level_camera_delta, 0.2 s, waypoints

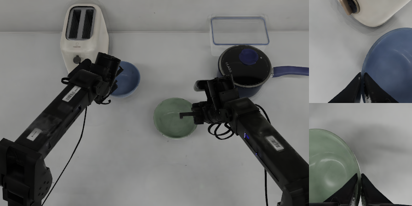R 113 822 407, -34 86 39, 94 28 20, 4. L -173 822 498, -12 86 50, 73 -26 63, 4. Camera 912, -1 88 48, 100 1 0

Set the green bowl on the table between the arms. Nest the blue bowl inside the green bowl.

R499500498500500500496 L501494501502500499496
